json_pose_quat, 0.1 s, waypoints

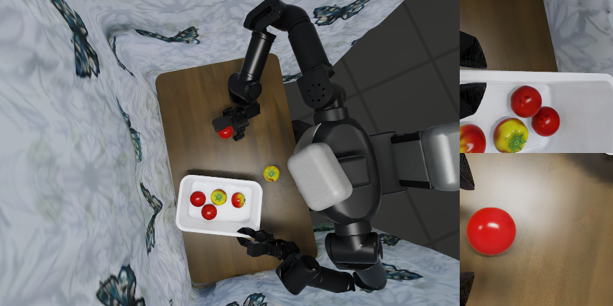R 294 -246 95, 31 7 -95, 24 -97 0, 89. L 334 216 168, 64 -19 -74, -29 -96 0, 15. Camera 321 -65 1444, -1 -5 -100, -98 18 0
{"right": {"position": [0.294, -0.246, 0.095], "rotation": [0.018, -0.980, -0.118, -0.159], "gripper": 0.089}, "left": {"position": [0.334, 0.216, 0.168], "rotation": [0.053, 0.923, -0.136, 0.356], "gripper": 0.015}}

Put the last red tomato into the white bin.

{"right": {"position": [0.306, -0.244, 0.048], "rotation": [0.017, -0.980, -0.123, -0.154]}, "left": {"position": [0.333, 0.216, 0.167], "rotation": [0.055, 0.923, -0.135, 0.355], "gripper": 0.009}}
